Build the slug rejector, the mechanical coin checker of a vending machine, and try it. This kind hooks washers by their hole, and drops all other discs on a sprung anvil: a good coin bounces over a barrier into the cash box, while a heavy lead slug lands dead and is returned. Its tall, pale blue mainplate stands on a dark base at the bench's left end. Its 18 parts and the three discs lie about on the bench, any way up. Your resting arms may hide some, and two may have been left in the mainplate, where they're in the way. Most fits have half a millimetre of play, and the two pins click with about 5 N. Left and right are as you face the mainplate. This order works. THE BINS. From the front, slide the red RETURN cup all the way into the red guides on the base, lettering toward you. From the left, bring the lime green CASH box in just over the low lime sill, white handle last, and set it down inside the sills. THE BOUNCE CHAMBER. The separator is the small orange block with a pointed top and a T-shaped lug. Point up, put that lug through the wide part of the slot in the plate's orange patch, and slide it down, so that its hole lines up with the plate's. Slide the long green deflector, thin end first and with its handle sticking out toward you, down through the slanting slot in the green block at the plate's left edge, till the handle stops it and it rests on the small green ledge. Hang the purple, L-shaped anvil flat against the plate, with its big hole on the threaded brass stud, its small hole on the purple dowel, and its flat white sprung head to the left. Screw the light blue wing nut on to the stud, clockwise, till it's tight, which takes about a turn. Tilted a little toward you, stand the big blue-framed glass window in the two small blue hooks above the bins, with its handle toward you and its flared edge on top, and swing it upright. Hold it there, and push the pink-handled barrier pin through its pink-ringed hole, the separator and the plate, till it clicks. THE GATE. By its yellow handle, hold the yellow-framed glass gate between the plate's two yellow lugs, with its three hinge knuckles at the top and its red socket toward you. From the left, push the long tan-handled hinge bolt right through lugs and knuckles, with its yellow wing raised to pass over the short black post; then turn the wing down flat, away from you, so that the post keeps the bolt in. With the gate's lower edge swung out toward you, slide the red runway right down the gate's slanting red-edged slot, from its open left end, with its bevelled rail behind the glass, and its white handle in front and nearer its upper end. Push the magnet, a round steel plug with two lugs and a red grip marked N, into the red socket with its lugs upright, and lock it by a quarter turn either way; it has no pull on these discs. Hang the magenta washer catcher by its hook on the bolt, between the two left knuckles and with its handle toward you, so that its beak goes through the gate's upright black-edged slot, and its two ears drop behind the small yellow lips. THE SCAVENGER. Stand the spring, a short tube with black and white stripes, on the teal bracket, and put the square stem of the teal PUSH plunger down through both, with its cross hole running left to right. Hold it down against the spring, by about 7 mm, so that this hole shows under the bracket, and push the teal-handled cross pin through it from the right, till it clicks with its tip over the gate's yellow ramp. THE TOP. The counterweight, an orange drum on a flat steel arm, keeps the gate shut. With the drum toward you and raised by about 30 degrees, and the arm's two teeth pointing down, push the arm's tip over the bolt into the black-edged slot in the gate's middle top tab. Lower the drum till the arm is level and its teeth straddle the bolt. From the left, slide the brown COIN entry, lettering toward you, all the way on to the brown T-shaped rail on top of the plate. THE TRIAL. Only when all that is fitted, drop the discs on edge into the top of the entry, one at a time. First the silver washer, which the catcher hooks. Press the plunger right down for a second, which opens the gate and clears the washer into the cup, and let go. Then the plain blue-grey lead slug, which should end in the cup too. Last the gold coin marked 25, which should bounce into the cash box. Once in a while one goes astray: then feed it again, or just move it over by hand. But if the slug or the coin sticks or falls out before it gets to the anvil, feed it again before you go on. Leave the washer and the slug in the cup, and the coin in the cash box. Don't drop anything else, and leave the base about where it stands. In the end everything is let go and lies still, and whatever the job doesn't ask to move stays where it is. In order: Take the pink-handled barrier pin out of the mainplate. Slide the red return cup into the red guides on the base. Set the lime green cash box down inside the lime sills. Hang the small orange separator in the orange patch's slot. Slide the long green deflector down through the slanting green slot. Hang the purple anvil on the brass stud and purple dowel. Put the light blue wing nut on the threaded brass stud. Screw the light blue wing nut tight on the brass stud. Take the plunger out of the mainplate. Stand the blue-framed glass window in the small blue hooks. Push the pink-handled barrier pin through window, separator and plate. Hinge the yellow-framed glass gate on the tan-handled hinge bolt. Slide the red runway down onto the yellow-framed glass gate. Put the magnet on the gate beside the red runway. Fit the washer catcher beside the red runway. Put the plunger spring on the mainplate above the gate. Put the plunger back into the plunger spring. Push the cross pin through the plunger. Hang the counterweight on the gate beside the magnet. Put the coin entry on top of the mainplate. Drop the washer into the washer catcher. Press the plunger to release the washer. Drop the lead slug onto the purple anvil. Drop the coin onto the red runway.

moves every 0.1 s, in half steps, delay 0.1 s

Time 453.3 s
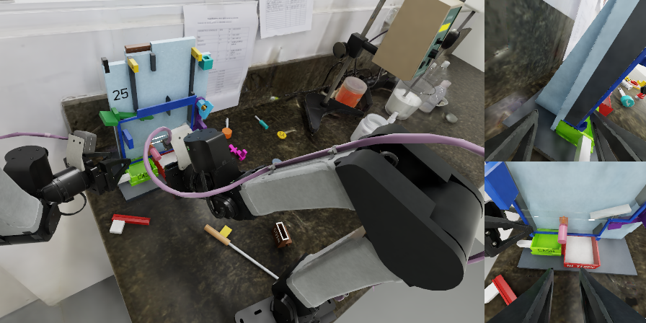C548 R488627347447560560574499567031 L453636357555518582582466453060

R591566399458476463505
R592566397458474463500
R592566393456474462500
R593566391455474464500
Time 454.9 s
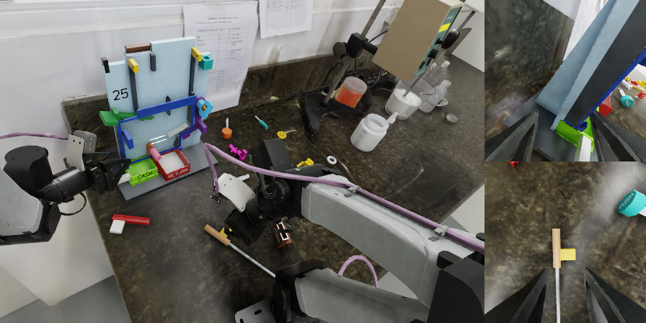C548 R523637321468593517552502585040 L453636357555518582582466453060

R529510452479498492500
R528510454479498492500
R523508456480498495500
R519510456482496496500
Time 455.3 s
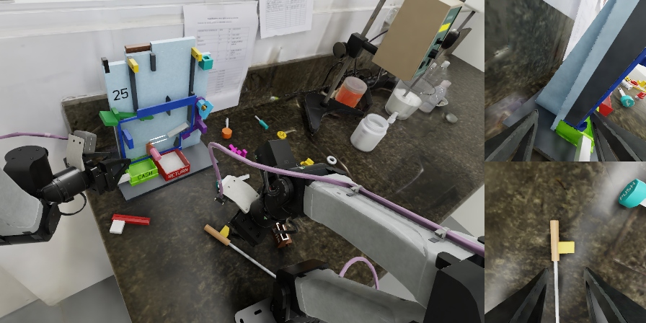C548 R526637321470594516553503585040 L453636357555518582582466453060

R512510455482496496500
R510510456483496499500
R508508455483498499500
R508508455483498499500
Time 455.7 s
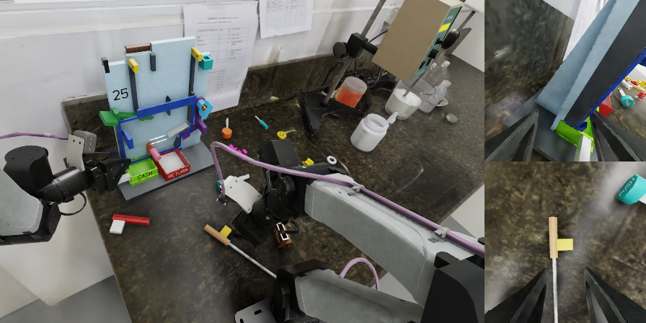C548 R527637320470594515552503585040 L453636357555518582582466453060

R506510459483498499500
R505512465484498497500
R506510472487498499500
R505510480492500498500
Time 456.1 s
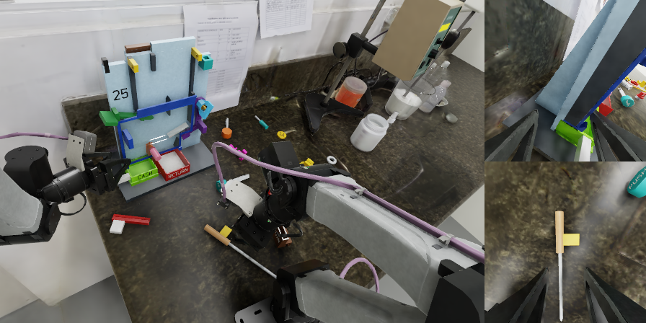C548 R527637317470595510552507585040 L453636357555518582582466453060

R503508488
R503504495
hold
hold
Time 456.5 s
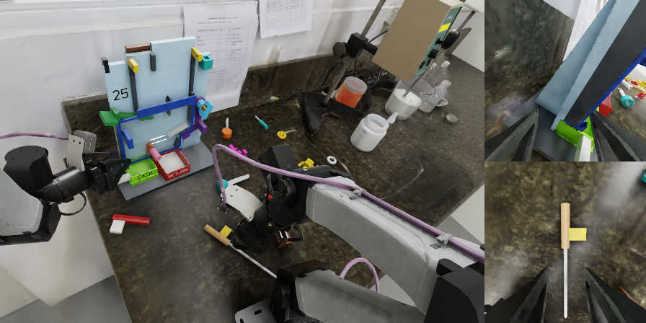C548 R528638315471595508551509585040 L453636357555518582582466453060

hold
R497506507
R493512510504502502500
R490518511
R490520511501502503500
R490520511
R490520511
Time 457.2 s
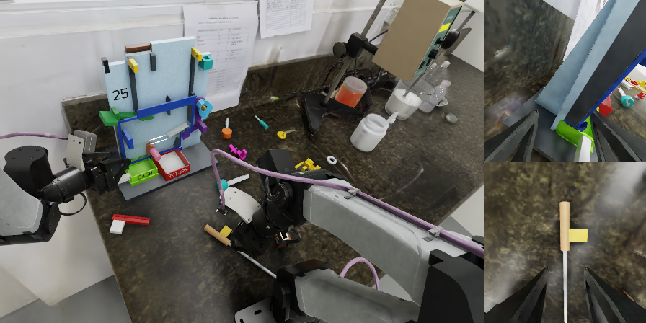C548 R527642315471595507552510585040 L453636357555518582582466453060

R489518510
R487518509
R486516511
R489516510
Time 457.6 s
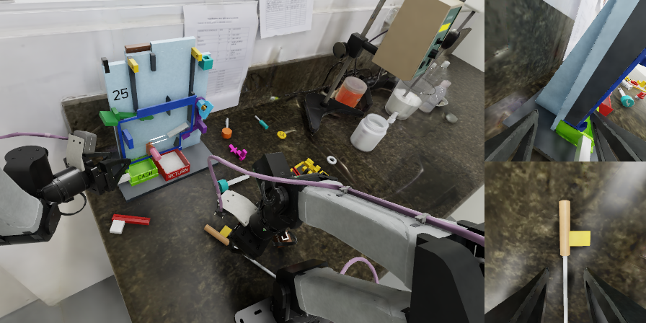C548 R526645315470595507552510585040 L453636357555518582582466453060

R490516513
R490516511
R491512509
R493510506502500501500
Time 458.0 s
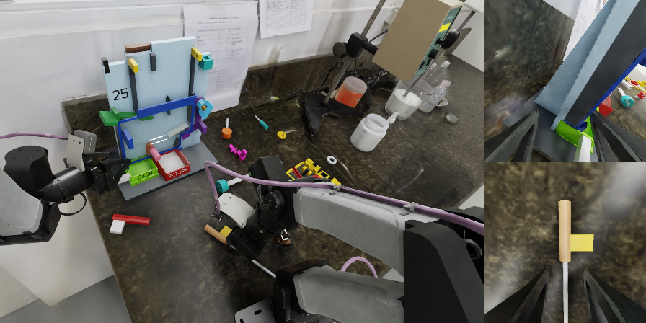C548 R525647315470595507552510585040 L453636357555518582582466453060

R495512502500500500500
R495510502
R496508500
R496502505
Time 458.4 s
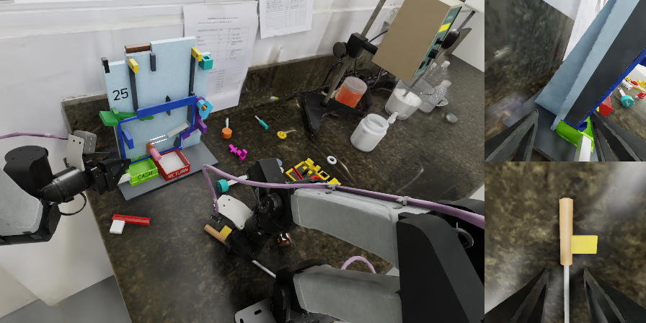C548 R525649315470595506552511585040 L453636357555518582582466453060

R497502505
R498502504
R498502504
hold
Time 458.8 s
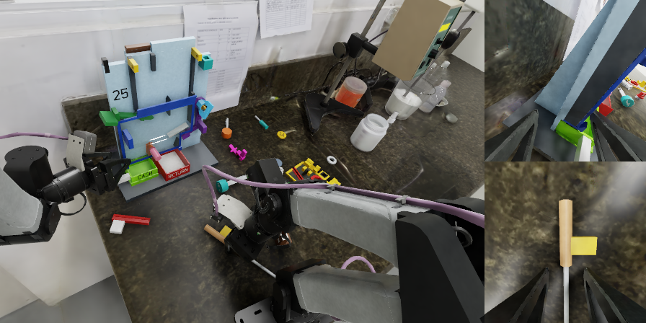C548 R525649315470595507552510585040 L453636357555518582582466453060

hold
R499500502501500498460
R500500500501500498460
R500500500501500498483
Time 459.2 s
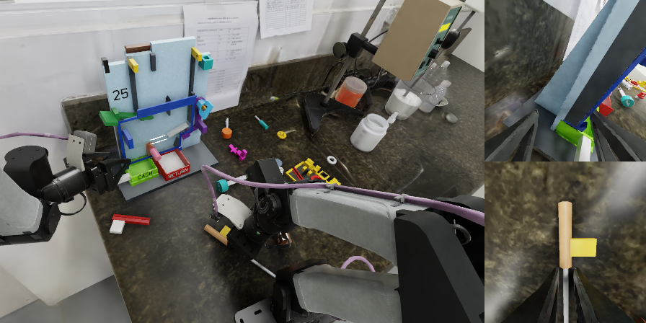C548 R524649315470595507551510585005 L453636357555518582582466453060

hold
hold
R502500501501500498495
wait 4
R504492495496500498495 L501496487
R507484490495500497495 L502494477503502499500
R507474490 L495492463504504502500
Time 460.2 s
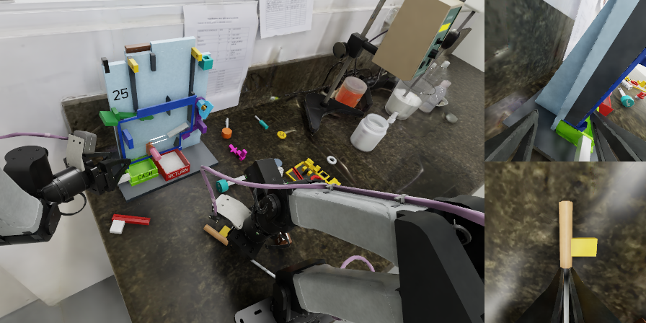C548 R525649315471596506552510585005 L453636357554519582582466454060

R503466495 L491486454507506503500
R496460503502498501495 L483474452514510509500
R494462504 L480466453519516516500
R489462504504496500495 L476460456528520524500
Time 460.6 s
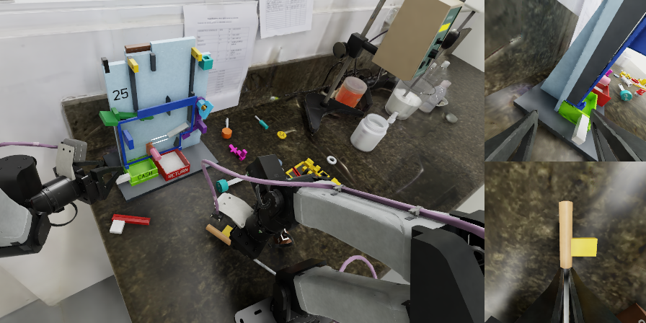C548 R525645314472596506552509585005 L448636351552520583583467456060

R486462502504494500495 L476458458534524531500
R479458503509492500495 L482460454536526537500
R476454504512490499495 L490458451536528541500
R469448505514486498495 L503460446536528541495
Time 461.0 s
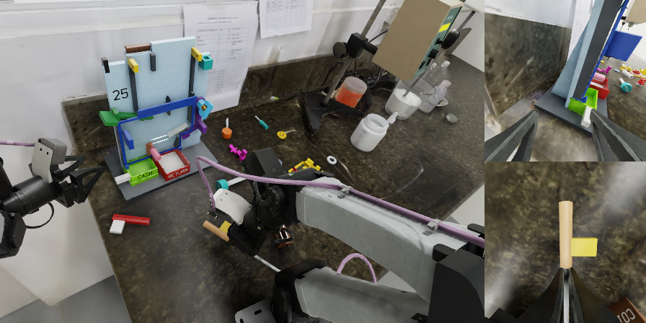C548 R523640314473596509547505588005 L441630346554516583584487448060

R466444506517482497495 L513462444536528541495
R458434509522478495495 L521468441534528540493
R452426508527474495495 L526470439532528539500
R447420509529472496495 L528468440532528539494
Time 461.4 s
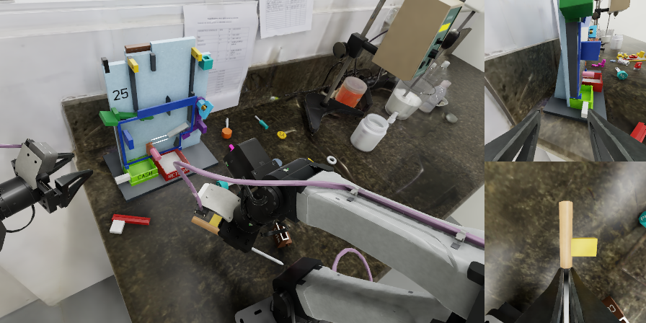C548 R516631314474596514533495594005 L440623340558513581580513441052

R447418510530470497495 L529470443531526537500
R462436511523480498495 L528482454524524529500
R462436511524478496495 L529488452520522527495
R458436509525474494495 L530488450520522527495
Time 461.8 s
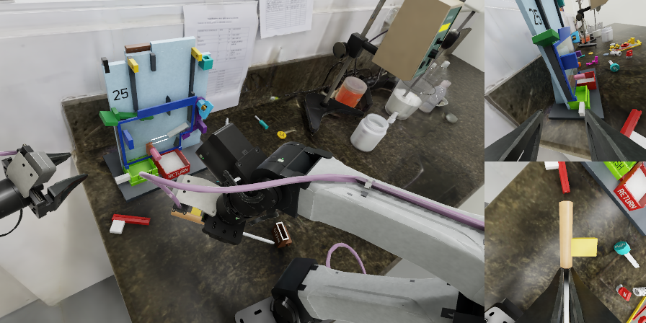C548 R507620314473593523516481597005 L442618334562513578570537439045

R459440507521476497495 L527488453518520522500
R454434509525474498495 L527486451520522523495
R452432508526472497495 L528486449519522525495
R457438506523474498495 L527490451515520520500
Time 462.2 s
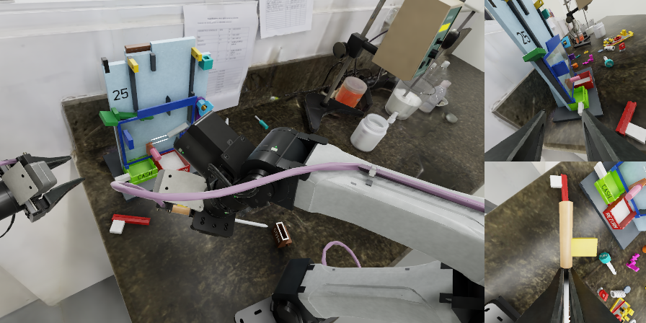C548 R500611313471591529501470595005 L444614329564513576560553440039

R455434507523472498495 L529486447519522525500
R453434507525472498495 L532488442520524527500
R446430503522472499495 L535486435521524530492
R444432502521474503495 L539482432523526531492
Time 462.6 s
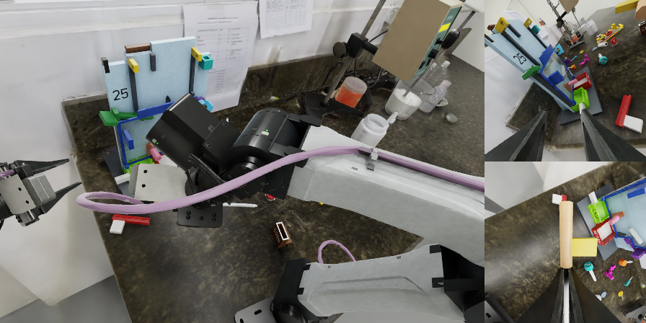C548 R493604313468589533488462592005 L446609324566514574548567444035

R464452505514484504495 L545484433523526531492
R482470505510490502495 L547486432523524531500
R493482506505496503495 L556488433522524528500
R493484506505496503495 L562486434522522528500
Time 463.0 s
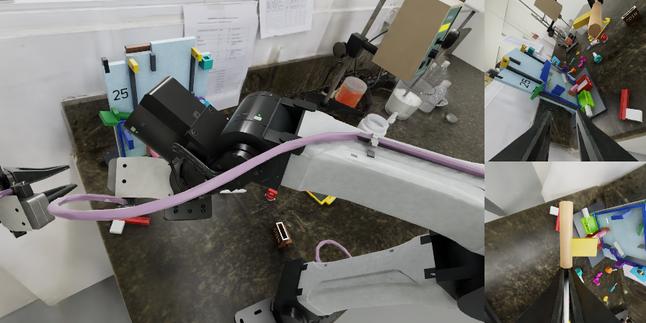C548 R490600313466587534483458589005 L450602316568516572529584454028

R491484505505498504495 L566488440517520526500
R490482507505498504495 L564494448512518521500
R491484505503498504495 L553500458508514517500
R491486505 L545510466502512510500
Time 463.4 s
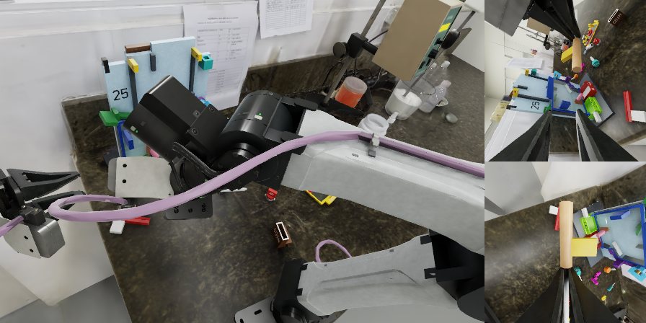C548 R489598313465587535483457589005 L459596309571517569512593465028

R495496502 L538514471498510504500
L533514476497510501500
L528512478498508499500
L525508479498508499500
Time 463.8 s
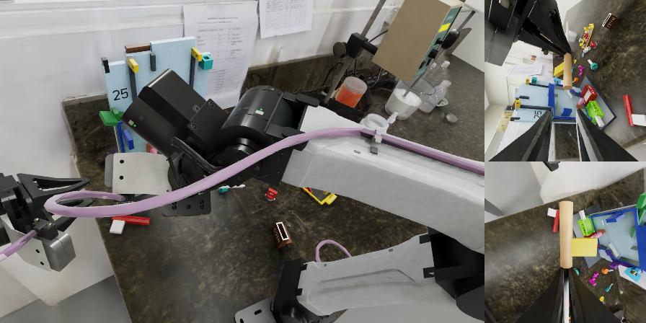C548 R488598313464586535482456588005 L463595307571518568507594467028

L525508479498508499500
L526506481498510499500
L526508481496510498500
L521512483495508497500
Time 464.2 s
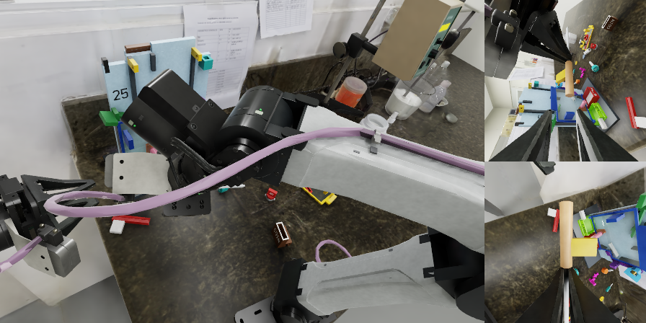C548 R488598313464586535482457588005 L465594306572517567505595470028

L516514485495508497500
L512516488493506497500
L512518488493506497500
L512518488493506497500
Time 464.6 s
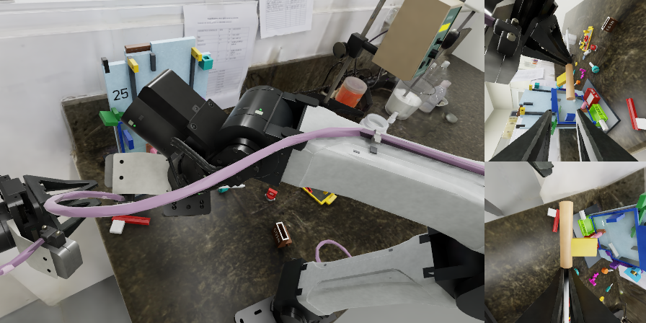C548 R488598313464586535482457588005 L465594305572518567505595470028

L512516488493508497500
L510514489495506497500
L508508493497506496500
L507504494499506497500
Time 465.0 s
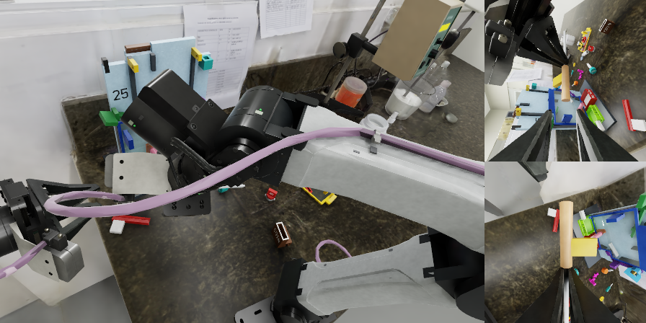C548 R488598313464586535482457588006 L466596304573519566505594468028

L504502495
hold
hold
hold
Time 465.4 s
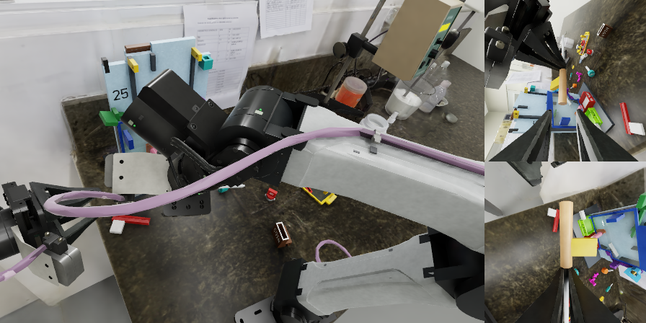C548 R488598313464586535482456588006 L467596304575518564505594467028

hold
hold
L504494515504496500500
L509490528506494501500
L519492535504494500500
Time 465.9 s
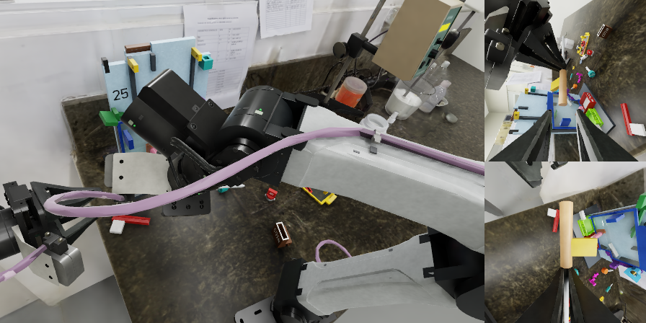C548 R488598313464586535482456588006 L469596305576518563504595468028

L518494537504492500500
L510494531503492499500
L506494529503490499500
L506496525503492499500
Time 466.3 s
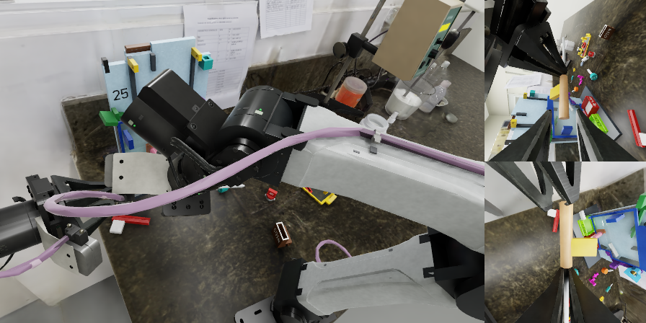C548 R488598313464586535482456588006 L472596308576517563504595469028

L510496522501492498500
L506498520501492498500
L506500516500494500500
L507502514498496499500
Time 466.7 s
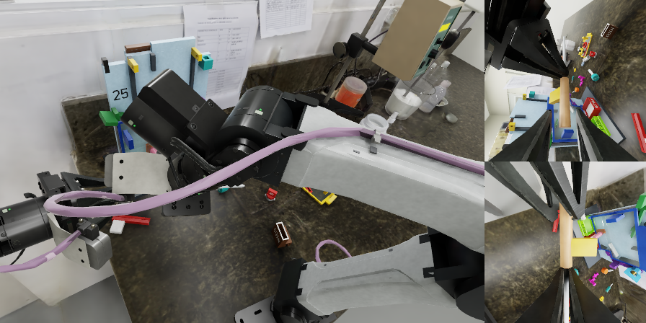C548 R488598313464586535482456588006 L474597310576517563504595469028

L507504512
L506500511
L499496511
L496494509
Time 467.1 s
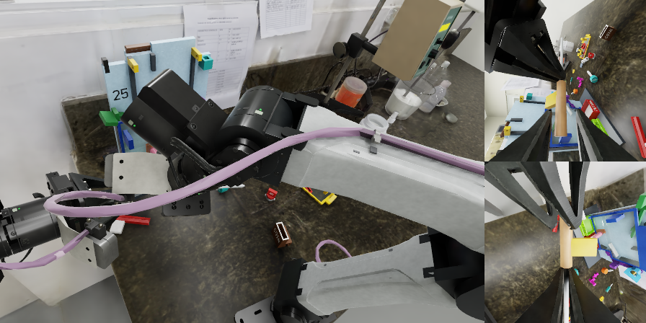C548 R488598313464586535482456588006 L476598310577518562504595468028

L496496509
L496496509
L496496509
L497498507
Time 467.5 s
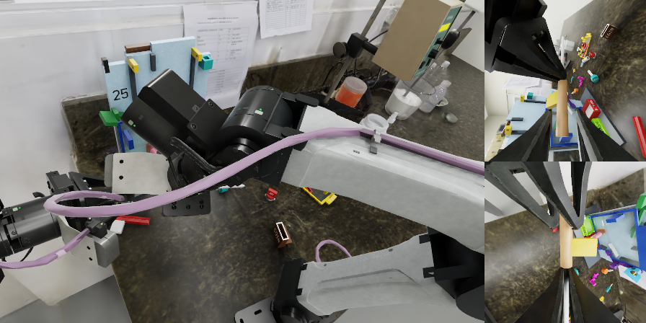C548 R488598313464586535482456588006 L476598311576517563505595468028

L497498505
hold
hold
hold
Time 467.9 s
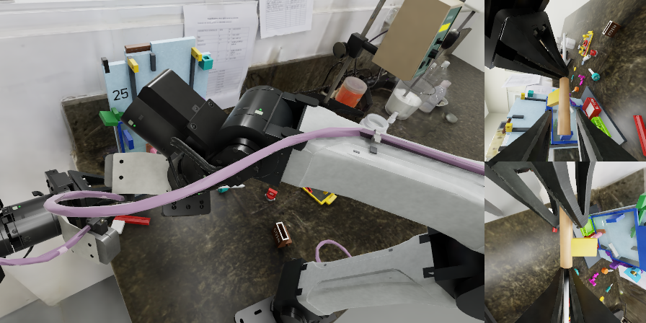C548 R488598313464586535482456588006 L475597312575517564505595468028

L500500500500502500473
L500500500500502500473
L501498498500502500489
L501498498500502500489
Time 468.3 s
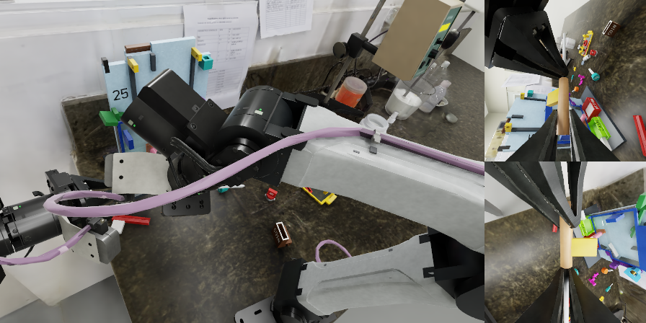C548 R488598314464586535482456588006 L475598312575518564505595468012

L501498498500502500489
hold
hold
hold
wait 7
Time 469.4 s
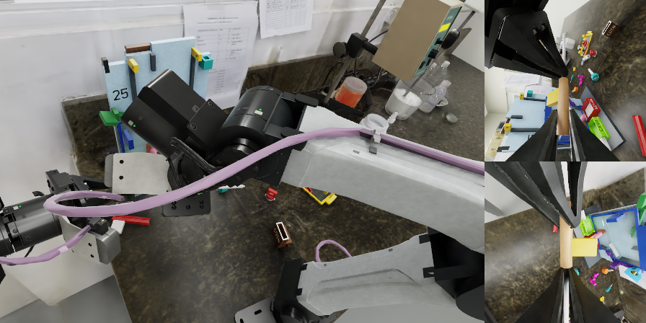C548 R488598313464586535482457588006 L475598311575518564505594467012

hold
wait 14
R500498500502500501514
R500498500502500501512
R499498502502500501509
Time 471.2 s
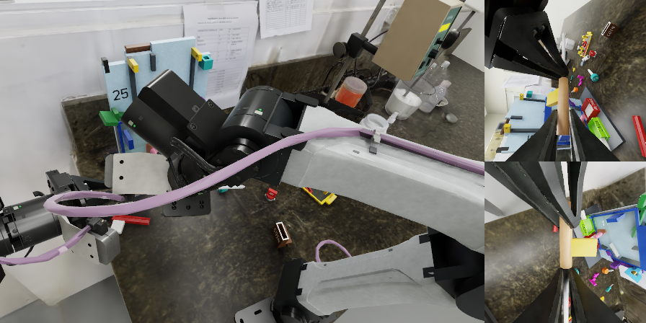C548 R489598314465586536482456588017 L476598311576517562505594467012

R500498500 L496498505
L496498505
L496498505
R516484490499502497500 L497498505
R533470480496502494500 L496500505
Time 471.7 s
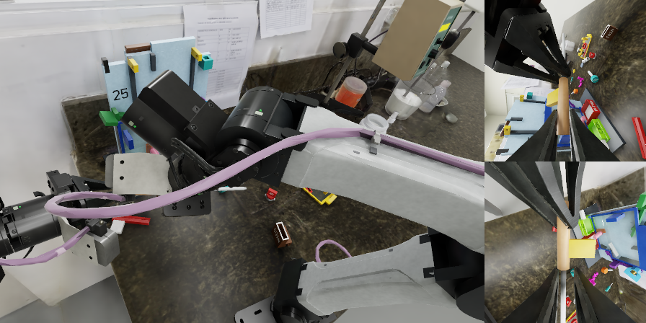C548 R489598314464586536482456588017 L476597311576517562505594467012

R534448474497502496500 L496500505
R527430475499502502500 L496502505
R522448482 L498502504
R520476490 L496502503
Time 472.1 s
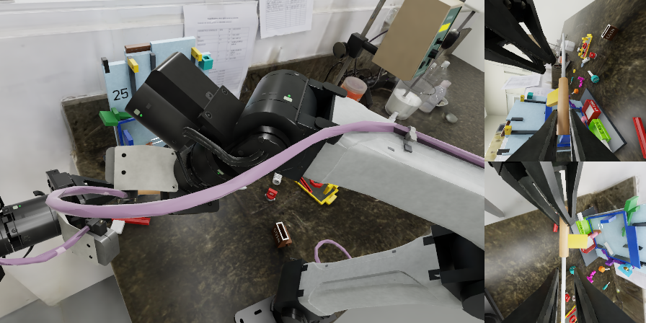C548 R490588310460585535482455588017 L476597311576517562505594468013

R520498496499504493500 L496502503
R517502497499504493500 L496502503
R514500498498504495500
R512500497
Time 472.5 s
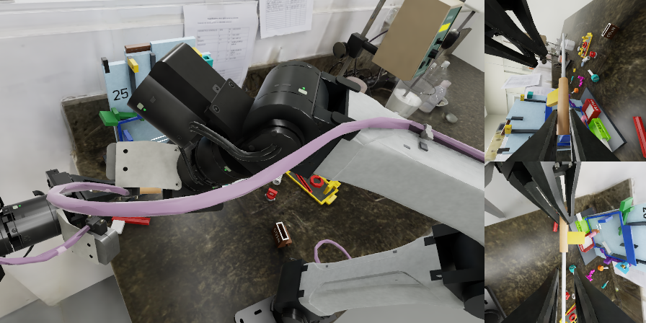C548 R491588310462586535482456588017 L475597311576517563505595468013

R510498498
R504496500
R502496501
hold
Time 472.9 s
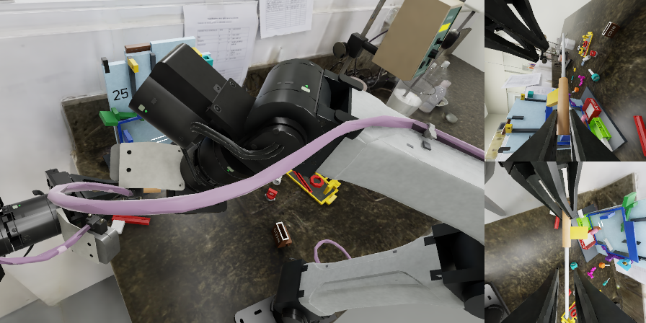C548 R493588309464586535483457588017 L475597311575517563505595468013

hold
hold
hold
R502498514497510501500
R507496528492522498500
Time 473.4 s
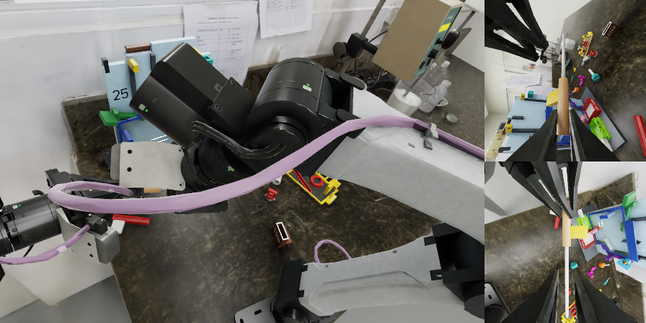C548 R493588309464586535483457589017 L475597311575517563505595468013

R511494547489536499500
R514496560487546500500
R519502562484550501500
R521504563484550501500
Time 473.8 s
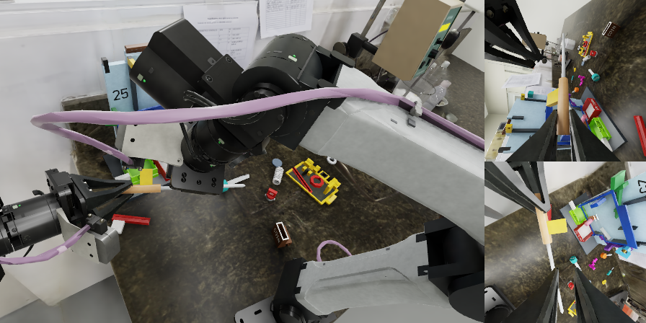C548 R494586319472588539503461592017 L475597311575517563505595468013

R526510563483550503500
R527512561483548503500
R532516559482548505500
R532518559484548506500
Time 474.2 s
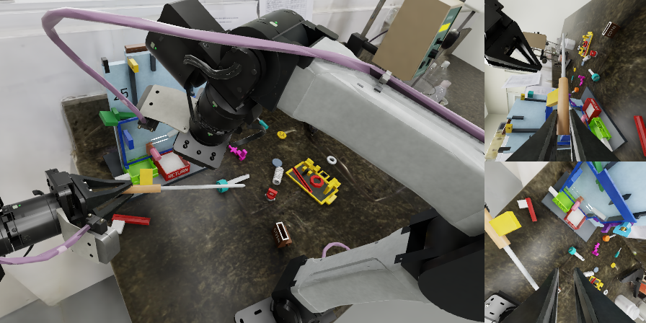C548 R498587331483590539528467590017 L475597311575517563505595468013

R537522557484550506500
R539524558484550506500
R542524557486550507500
R544526556486550507500
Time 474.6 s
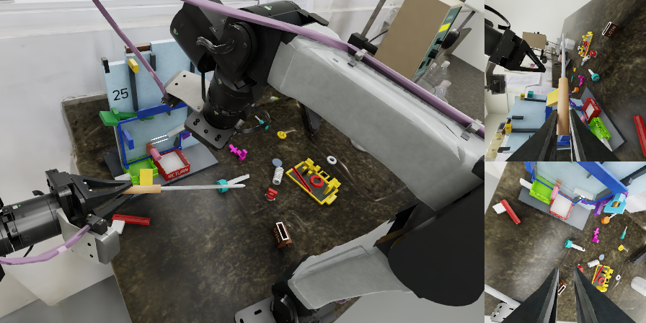C548 R505590341492593537552473581017 L475597311575517563505595468013

R548526553486550507500
R551528552487550509500
R556530550487550509504
R559530549487550509500
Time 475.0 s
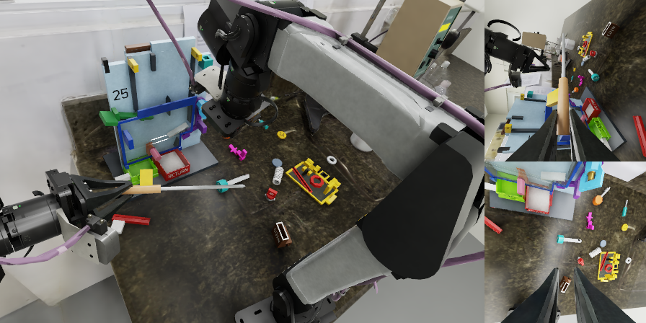C548 R515595350500595532573478565018 L475597311575517563505595468013

R559530548489550510500
R559530548491550509500
R564532543491550509500
R565532541491550509500
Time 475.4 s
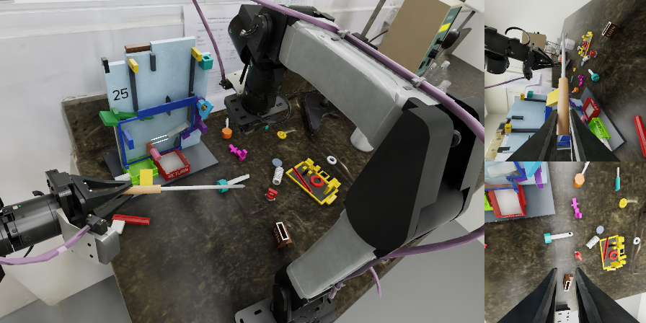C548 R526599358506596526589483543020 L475597311575517563505595468013

R568532539490550511505
R572532536490550511505
R547524522494534508500
R549524518494534508500
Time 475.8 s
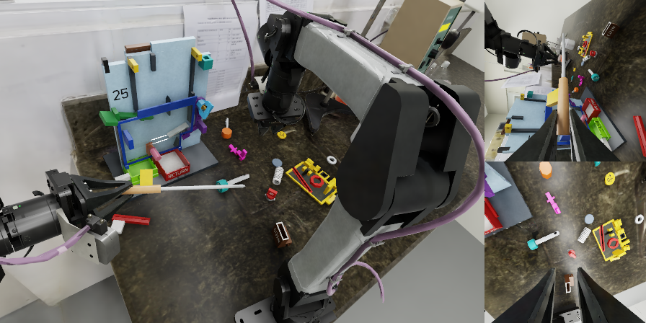C548 R538604364509597520597487518025 L475597311575517563505595468013

R553528518494536508500
R544524514494530508500
R555530515494534508500
R559530515494538508500
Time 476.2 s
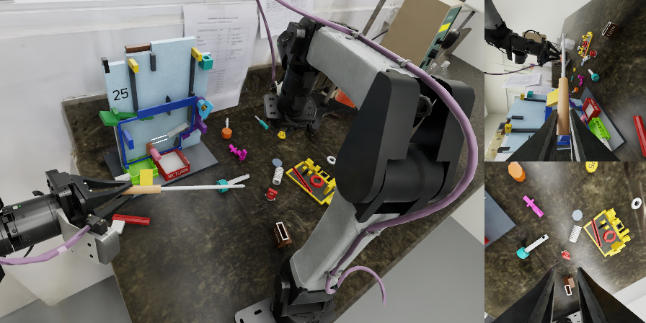C548 R547607367510598517599490500025 L475597311575517563505595468013

R546526510495530506500
R558532509494534508505
R561534506494538508505
R548528505494530508500
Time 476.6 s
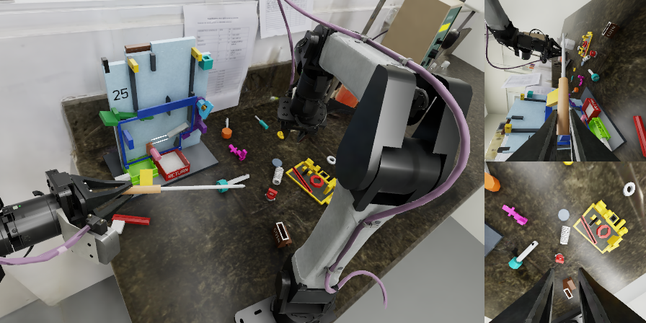C548 R557611368511599512598492482029 L475597311575517563505595468013

R558534503494534508500
R561536502494536508500
R550530501497532507500
R558536499495534506500
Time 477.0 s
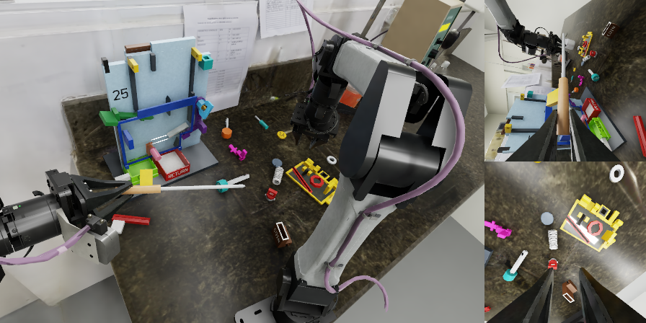C548 R565615369510599508594493466029 L475597311575517563505595468013

R562540496496536509500
R551538495496532509500
R560544490494534508500
R560548486494536508500
